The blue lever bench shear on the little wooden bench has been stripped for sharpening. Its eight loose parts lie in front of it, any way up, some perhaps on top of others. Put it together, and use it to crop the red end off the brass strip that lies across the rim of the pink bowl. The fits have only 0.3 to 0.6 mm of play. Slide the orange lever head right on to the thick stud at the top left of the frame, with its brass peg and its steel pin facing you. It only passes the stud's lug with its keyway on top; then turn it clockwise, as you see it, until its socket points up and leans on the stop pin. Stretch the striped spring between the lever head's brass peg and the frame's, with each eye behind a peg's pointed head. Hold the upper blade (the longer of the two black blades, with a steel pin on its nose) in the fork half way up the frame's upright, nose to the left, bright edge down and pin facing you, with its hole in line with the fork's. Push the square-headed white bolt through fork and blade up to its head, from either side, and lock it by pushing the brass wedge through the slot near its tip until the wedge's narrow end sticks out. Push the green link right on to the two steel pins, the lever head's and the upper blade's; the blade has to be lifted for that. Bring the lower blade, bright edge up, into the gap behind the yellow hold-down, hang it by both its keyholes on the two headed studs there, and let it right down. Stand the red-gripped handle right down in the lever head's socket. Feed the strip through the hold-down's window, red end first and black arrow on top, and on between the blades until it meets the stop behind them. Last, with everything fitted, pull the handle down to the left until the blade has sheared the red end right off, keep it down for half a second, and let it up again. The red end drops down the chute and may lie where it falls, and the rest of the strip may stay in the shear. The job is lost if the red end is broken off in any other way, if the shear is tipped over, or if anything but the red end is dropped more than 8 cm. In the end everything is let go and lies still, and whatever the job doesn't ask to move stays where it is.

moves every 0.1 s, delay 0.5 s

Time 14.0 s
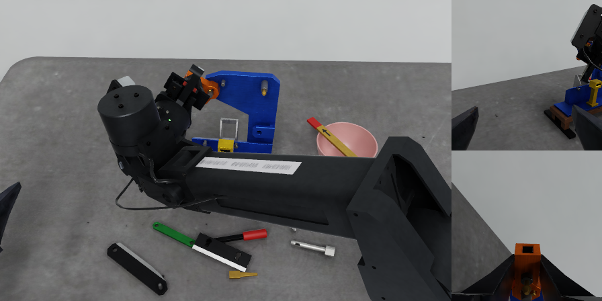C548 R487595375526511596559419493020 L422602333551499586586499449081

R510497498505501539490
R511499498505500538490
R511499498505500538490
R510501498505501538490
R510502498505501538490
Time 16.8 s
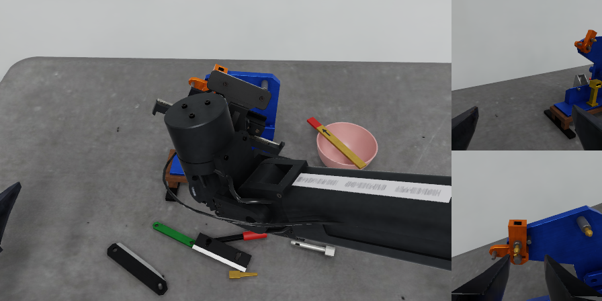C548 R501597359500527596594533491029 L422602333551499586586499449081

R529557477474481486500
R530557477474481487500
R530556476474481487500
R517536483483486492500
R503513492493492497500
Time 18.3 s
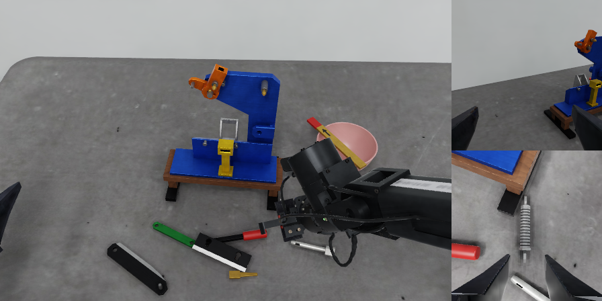C548 R529644342488587548597500524029 L422602333551499586586499449081

R496528519500500501500
R497525518
R497512513
R498504508
R500503505
R500501503
R500501502
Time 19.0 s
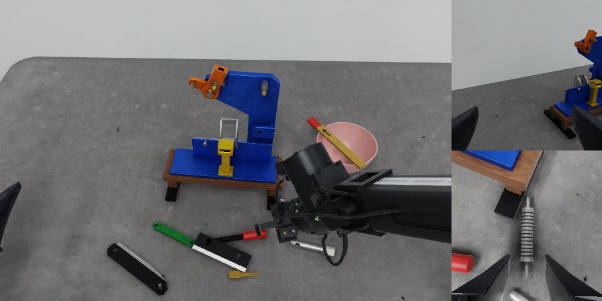C548 R529652345488588546597500525029 L422602333551499586586499449081

hold
hold
hold
R501500501500501500471
R501500501500501500471
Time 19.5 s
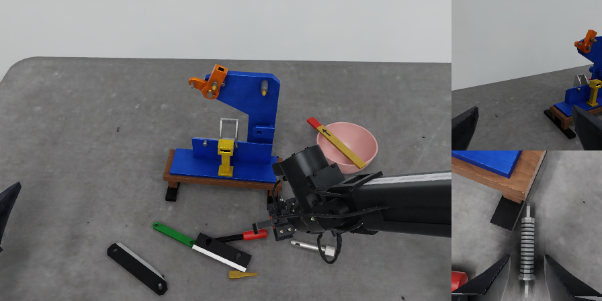C548 R528654348487587547597501525029 L422602333551499586586499449081

R501500500500501500485
R501501500500501500490
R501501500500500500490
R501501500500500500490
hold
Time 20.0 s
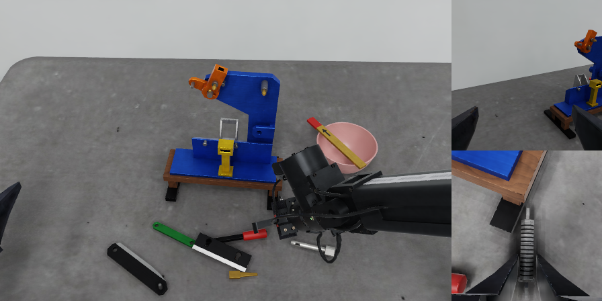C548 R528654348487587548597501525010 L422602333551499586586499449081

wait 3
R500480499
R500460499
R492462494505481493490
R484479487509462486491
R477490483511450481490
R466488482513444483490
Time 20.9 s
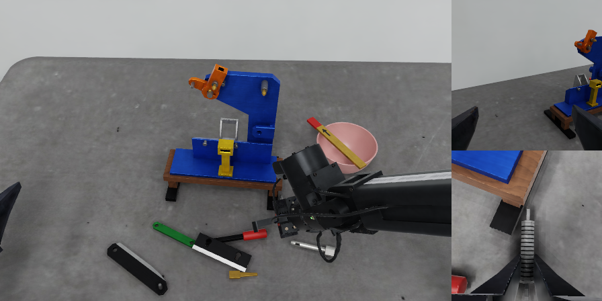C548 R528653348488588547597501525010 L422602333551499586586499449081

R473485488517447482490
R477484490519449481490
R475483490521449481491
R475483490522450481491
R474483492524450480491
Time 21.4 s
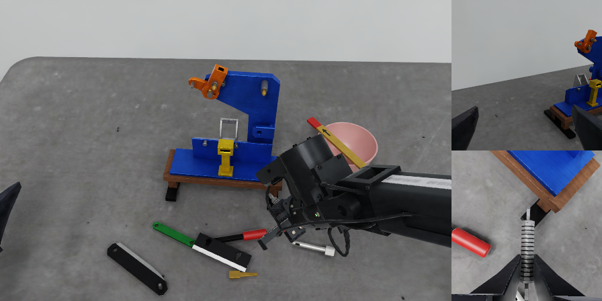C548 R522643342479585549569477569010 L422602333551499586586499449081

R474483493525451480491
R475482494527452481491 L526508498494504504489
R475482495528453481491 L552516495487508507489
R475482496530453481491 L563525494482509509483
R475481496531454481491 L562530494480507510488
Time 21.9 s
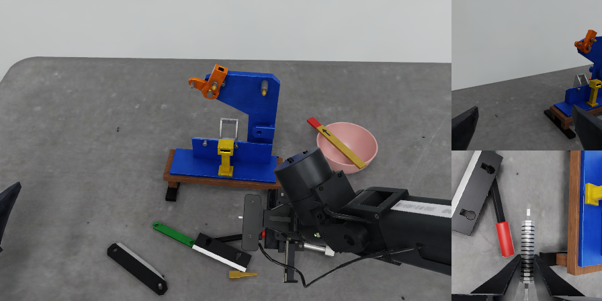C548 R513637337465578552491442581010 L422602333551499586586499449081

R477481496532455481491 L561528494481507511483
R477481496533456481491 L560525495482507511488
R478481497535457482491 L561524495483507511483
R478480498536457483491 L562522495484507510488
R485485499524472490491 L562520495484507509483
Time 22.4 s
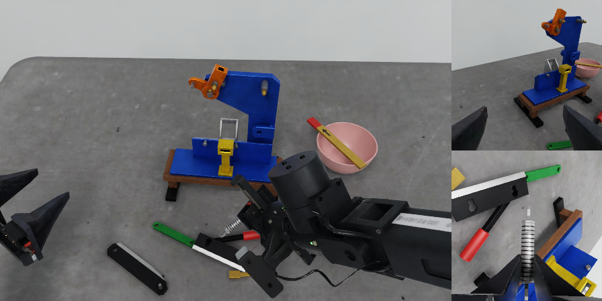C548 R504632335450569552429433521010 L447609331563520575577495437060

R492491499511487496491 L563520495484507509489
R496495499504496499491 L537512498490504506494
R497495500 L511505500497500502500
R497495500
R497495500 L501499501
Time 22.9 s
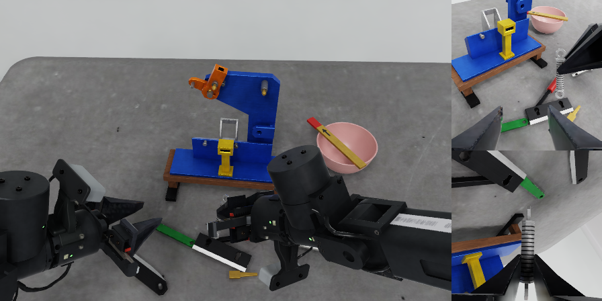C548 R496627334437561548423460450010 L475620328567548556568489428036

R497496499 L502498501
R498497499 L502498501
R499498500 L501498501
R499498500
hold
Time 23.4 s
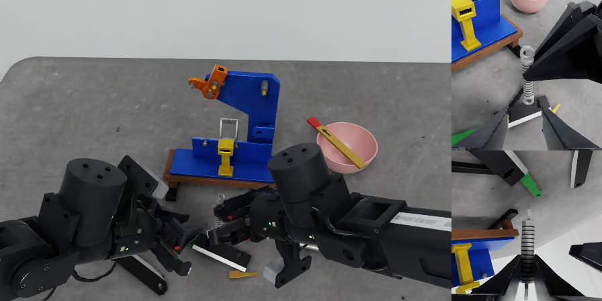C548 R496626334436560548426465443010 L487624327566559547566485426028

hold
hold
hold
L511510506499501499500
L522520513498503498500
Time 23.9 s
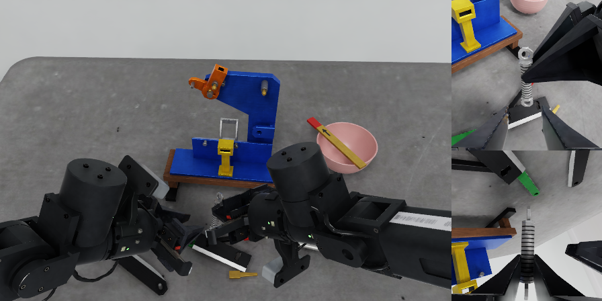C548 R495625334435559548426465442010 L488624327566558547566485426028

L520517511499502498500
L514507507
L508501504
L504502503
L502502501
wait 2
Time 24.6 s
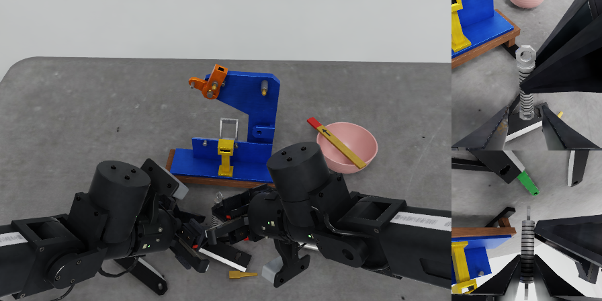C548 R495625334435559548426465442010 L494630331568558545564484425028

hold
L500501500499500500473
L500500500499500500473
L500500500500500500487
L500500499500501500491
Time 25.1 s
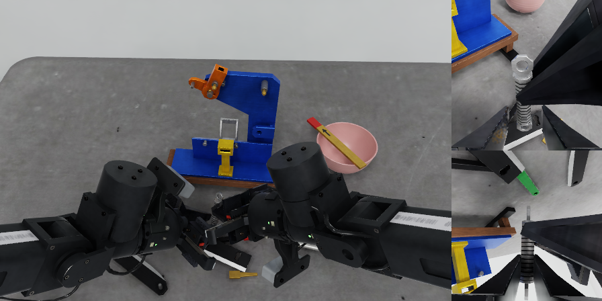C548 R495625334435559548426465442010 L495630331568558545564484425028

L500500499500501500491
L501500499500501499491
hold
hold
hold
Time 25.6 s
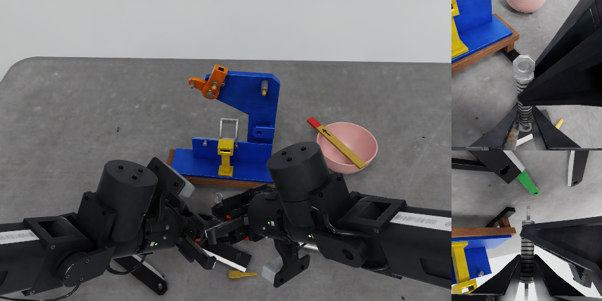C548 R495625334435559548426465442010 L495631331568558545564483425010

hold
R500500500500500500514
R500500500500500500512
R500500500500500500508
L498501502
L498501502
L498501502
R508494494 L498501501
R515488489
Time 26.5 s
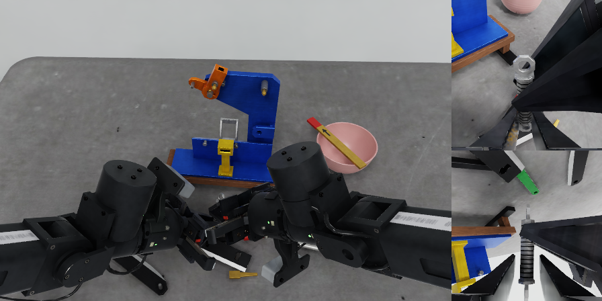C548 R495625334435559548426465442020 L496630331570557544562482424010

R520487486
R522490485
R523492493482507513509
R524494501467513528509
R524495504458517537513
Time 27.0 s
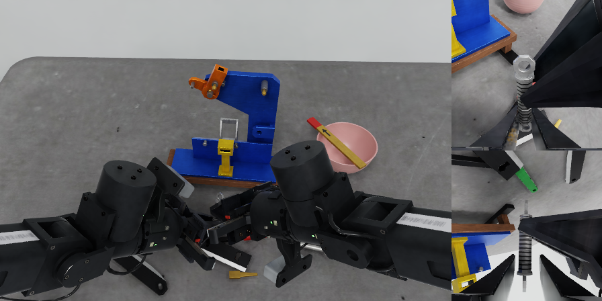C548 R497621332434557549427464442021 L495631331569557545563483424010

R522491503457517540509
R521488504457517540513 L505483515495487484491
R521487505457517541509 L511466529490474467491
R522486506457517541513 L515453538488466456491
R522486507456517541509 L515451538488465453491
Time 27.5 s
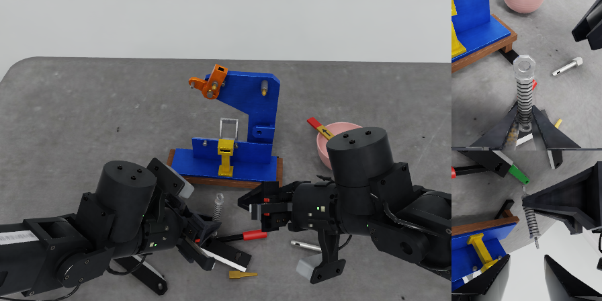C548 R508616331425552542435431469033 L495631331569557545563483424010

R522486508456517541513 L515451537488465452491
R523486508456518541510 L513449538488464452491
R524485509456518541513 L511450537488464451491
R525485510457518542509 L510454537487464452491
R526487511457519542513 L506473533491478469491
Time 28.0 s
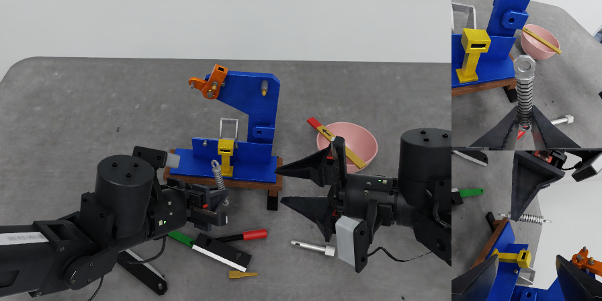C548 R520610335412525540492408539053 L500618343568533565570444455010

R528487512456520541510 L501493529495491487491
R519492508472513527505 L499505518497498498491
R509500504487506512500 L501505506
R503503502495502503500 L504502500
R502502502 L504502499
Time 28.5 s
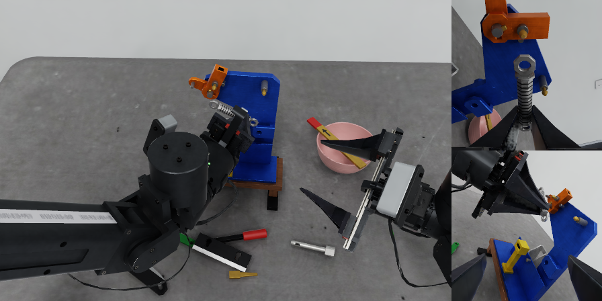C548 R529604339416504555549459577072 L506598359541507591532405493010

R502502502 L503502499
R502501502 L503503499
R502501501 L502502500
L502501500
hold
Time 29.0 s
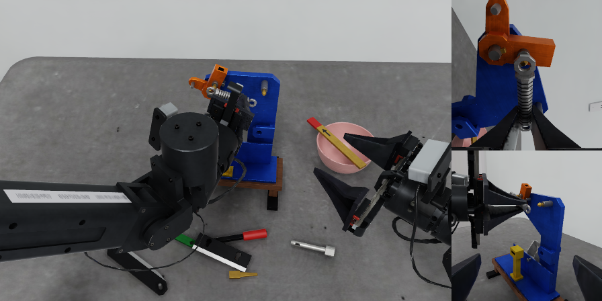C548 R535602341424500565565500576079 L505597365536507593526403497010

hold
hold
hold
L500500502
L500500505501500501491
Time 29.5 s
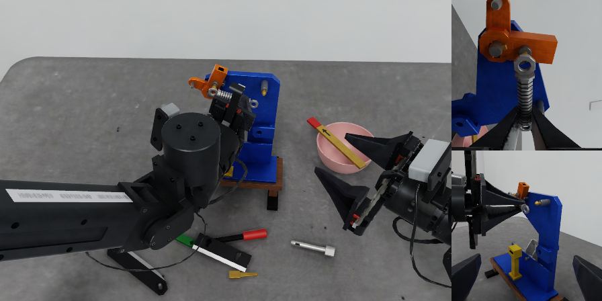C548 R535602342425500566566501575079 L506598365537507593526403497010

L500500505
L499500503
L499499501
L499498501
L499498501
L499498501
L499499501
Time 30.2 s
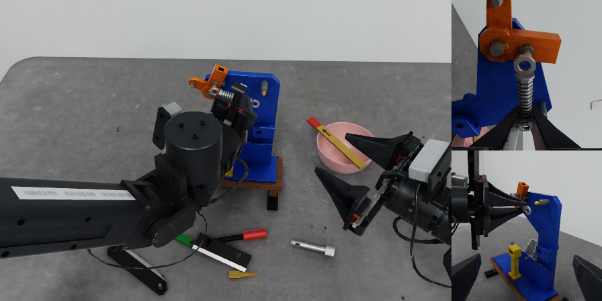C548 R535602342425500566566501575079 L506598366537508593526404498010

hold
hold
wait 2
L499500501
L498500502
L499500502
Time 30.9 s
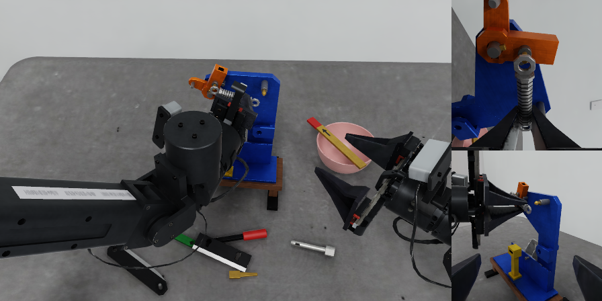C548 R535602342425500566566501575079 L506598366537507593527404497010

hold
L501500501
hold
L501500501
L501500502
L500500503
L500501504
L501501505
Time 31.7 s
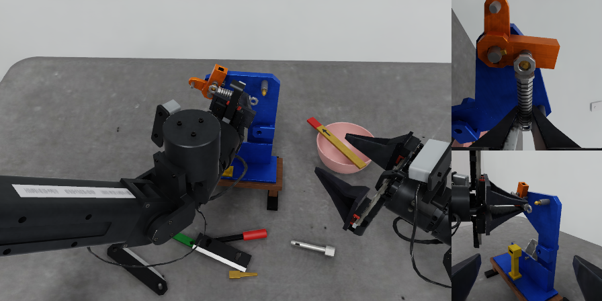C548 R535602342425500566566501575079 L506598367537507593527404497010

L501501506
L500501503
hold
L500500500
hold
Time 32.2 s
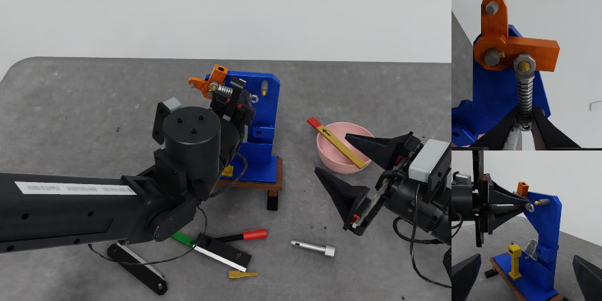C548 R535602342425500566566501575079 L506598368537507593526404496010

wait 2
L504501499
L507502498
L506501495499506500491
L504501493497513500491
L505500492496515498491
L506499492496514496491
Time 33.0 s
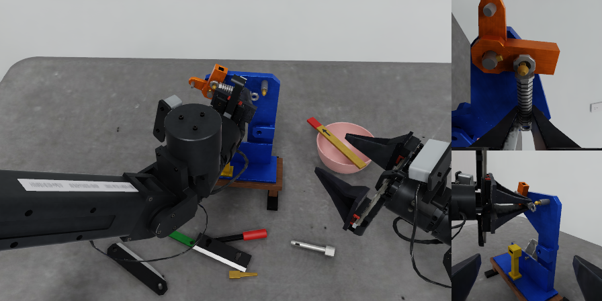C548 R535602342425500566566501575079 L506598369537507593527404497010

L508497493497508491491
L511495494498505488491
L512495494499503487491
L514495494499503487491
L512496494499503489491
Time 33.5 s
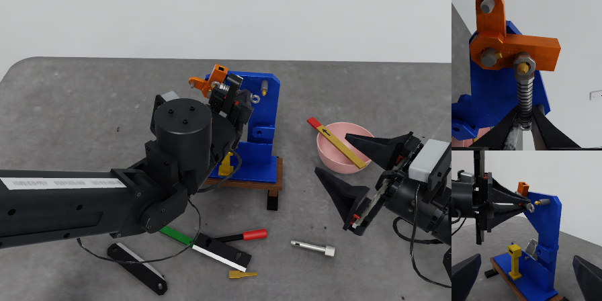C548 R535602342425500566566501575079 L507598367547510588525403497010

L511496494500505492491
L512495493500506494491
L512495493500506496491
L512496493500506496491
L512496494500506496491
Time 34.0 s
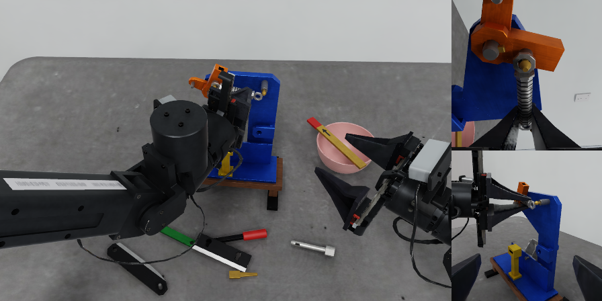C548 R535602342425500566566501575079 L508597367547505588512401499010

L512496494500506496491
L512496493500506496491
L512496493500506496491
L512493494500504496491
L513491494501503496491
L513492494501503496491
L514493492501505496491
L514493492501506496491
L514493492501506497491
L514494492501507497491
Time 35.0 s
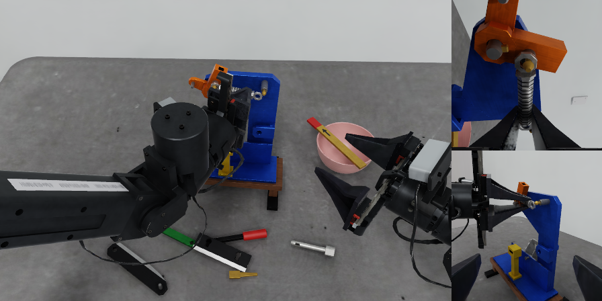C548 R535602342425500566566501575079 L507597368546504589510400500010

L514494491501507497491
L514494492502507497491
L514494492502507497491
L511497492502505501491
L508500493502502505491
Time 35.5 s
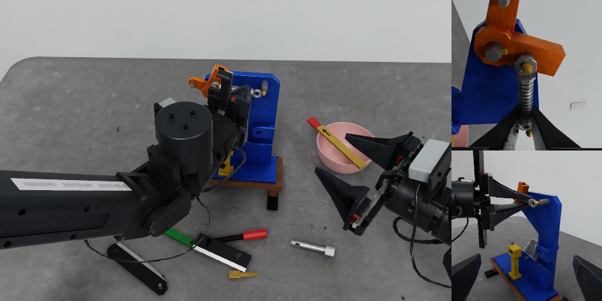C548 R535602342425500566566501575079 L507596368543504590508400501010

L504503495503499508491
L501506497502497510491
L500505495501504507491
L500503493499510503491
L500502492498514501491
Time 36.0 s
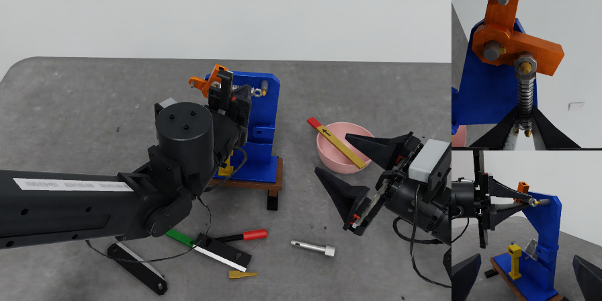C548 R535602342425500566566501575079 L507596368543503590509400499010

L500501492498514500491
L502500494498508498491
L505499496498503497491
L506499496499501496491
L507498496499500495491
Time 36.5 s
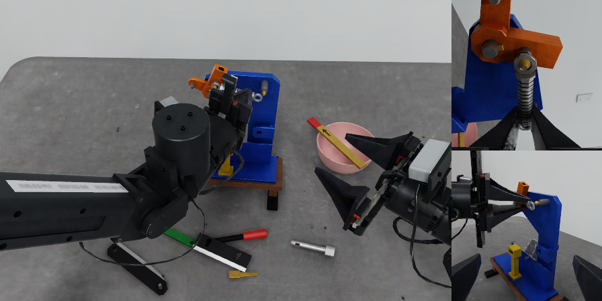C548 R535602342425500566566501575079 L507597367548505588516401497010

L506498498500500496491
L505497498500499497491
L506496498500499496491
L505497498500500497491
L504498498
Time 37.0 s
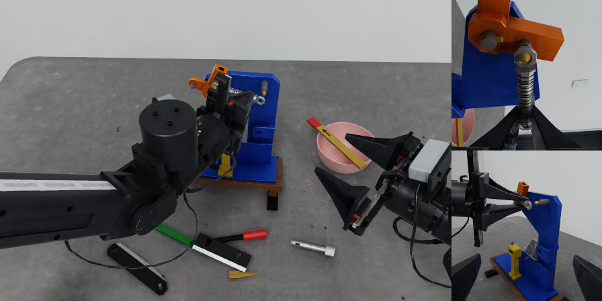C548 R535602342425500566566501575079 L509596365556505583512401499010

L503499499
L503498499
L502498498
L502499498
L502499498
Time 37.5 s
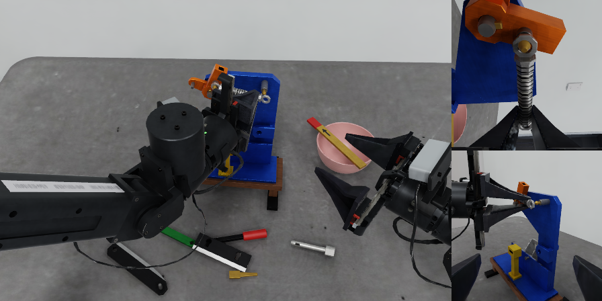C548 R535602342425500566566501575079 L510596365555503583507400499010

L502499498
L502499498
L501499499
hold
hold
L499499501500498499491
L497499502500496499491
L495499503500494500491
L494499504500494500491
L496499502500496500491
L498499501
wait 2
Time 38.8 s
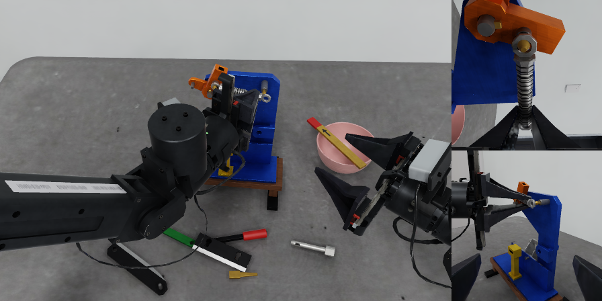C548 R535602342425500566566501575079 L510595365553502585506400499010

L498499501
L498499501
hold
hold
hold
hold
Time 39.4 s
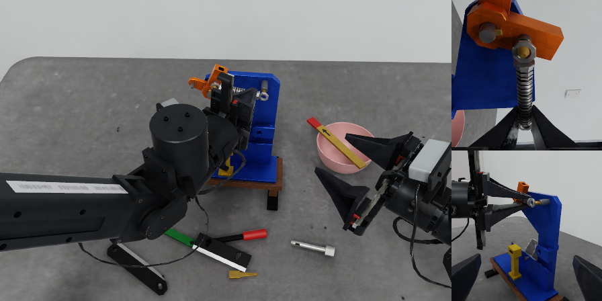C548 R535602342425500566566501575079 L509595366551502586506400499011

L500500500
L501500500
hold
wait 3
L500499501500498500491
L500499501500497500491
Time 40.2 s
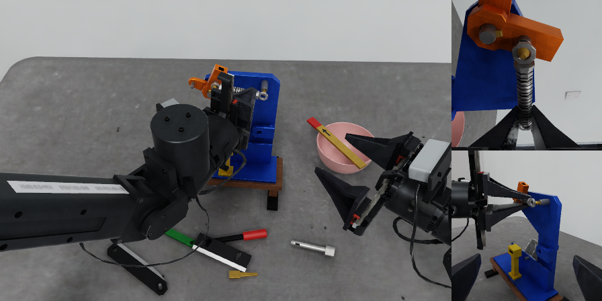C548 R535602342425500566566501575079 L509595366550502587506400499011

L500500501500496500491
L500500502501496500491
L500500502501496500491
L500500502500496500491
L500499503500494500491
L500500504500492500491
L499500505501491500491
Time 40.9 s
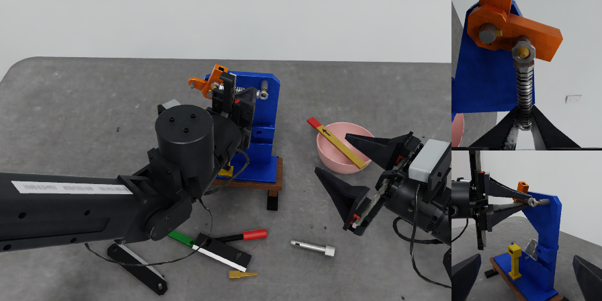C548 R535602342425500566566501575079 L510595366546502589506400499010

L499499505501491500491
L499499504501495500491
L499499502
hold
hold
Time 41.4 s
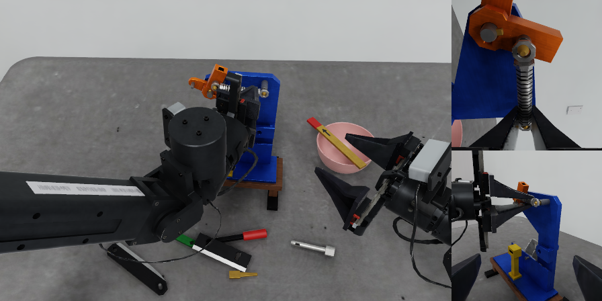C548 R535602342425500566566501575079 L510595367537502593506400499010

L498500502500501500491
L498500502500504500491
L498501502500507501491
L498502502499508501491
L499502501499505501491
L499502501
L498502502
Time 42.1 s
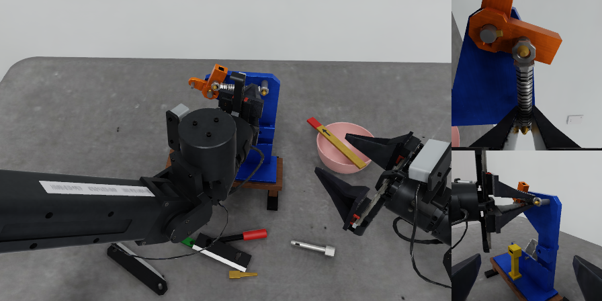C548 R535602342425500566566501575079 L510595368535501594506400499010

L498502502
L498502502
L498502501
L498502501
L499502501
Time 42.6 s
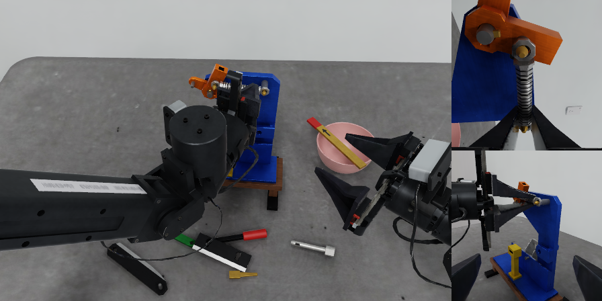C548 R535602342425500566566501575079 L510595368540501592506400499010

hold
hold
L499502500500500500514
L500501500500500500510
R509529491493492487485 L495501491500499500506
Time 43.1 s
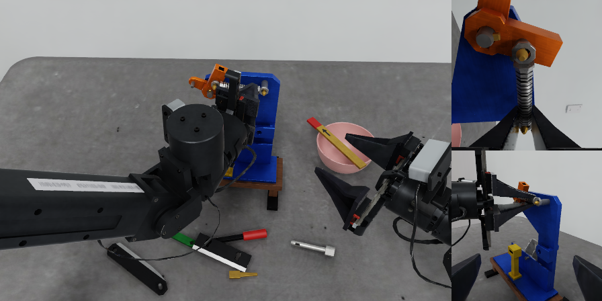C548 R535602342425500566566501575079 L510595368541501591506400499010

R518558483485485474485 L490503482
R520577475479479467476 L486502479499497500500
R520581470479478466483 L481501482500495500500
R521581467479477465475 L469522476487491513505
R523579468480477464483 L459543469474487526505
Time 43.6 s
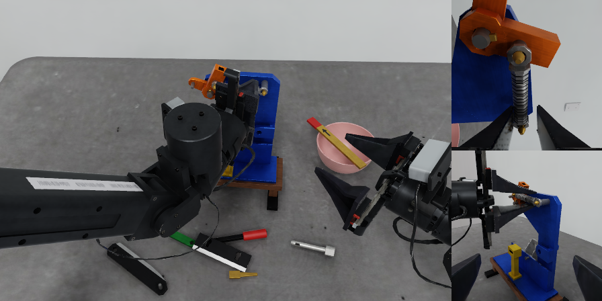C548 R537604341424505565565498576073 L510595367544501590506400498020

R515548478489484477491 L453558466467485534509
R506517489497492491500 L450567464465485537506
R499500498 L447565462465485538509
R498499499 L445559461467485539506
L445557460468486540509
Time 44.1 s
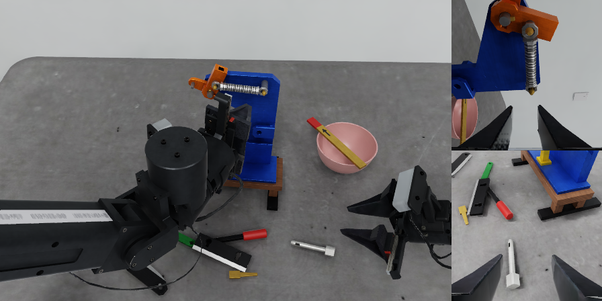C548 R548641331429565528537500593034 L504599352543519589519402512024

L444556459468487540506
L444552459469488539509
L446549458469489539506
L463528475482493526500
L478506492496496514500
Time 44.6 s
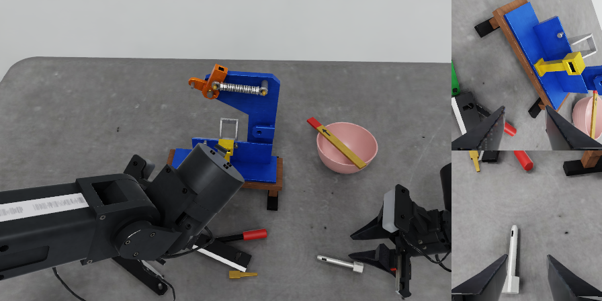C548 R550646329433571522531500595033 L486627333503579562558448563037

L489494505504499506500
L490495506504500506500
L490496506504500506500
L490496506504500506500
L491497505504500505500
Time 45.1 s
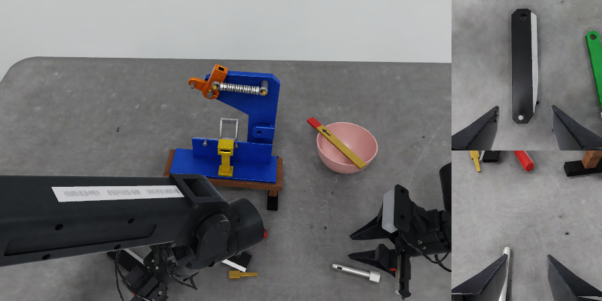C548 R550646329433571522530500595033 L472645317462590523560504580045

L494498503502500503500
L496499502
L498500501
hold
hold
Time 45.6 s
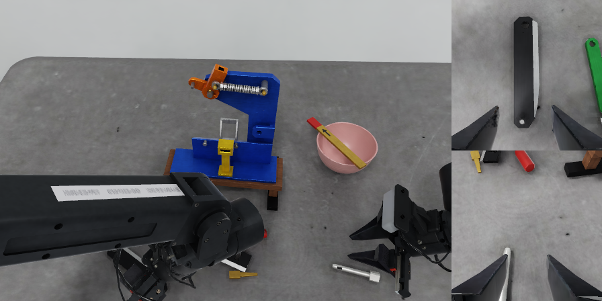C548 R550645328433571521530500595033 L470644318460588525560504580045

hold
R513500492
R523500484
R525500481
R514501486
